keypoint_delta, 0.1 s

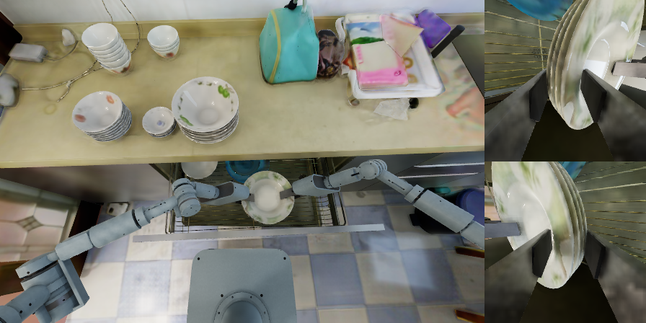R 178 803 175, -60 80 -6, 79 60 8, 41. L 18 802 161, 60 80 5, 80 -60 8, 41. Base. Head 0 68. Camera 642, 0 93 37, 100 0 0

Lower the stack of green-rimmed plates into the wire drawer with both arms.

R499512500506505501495496500 L499512500495504500506496501
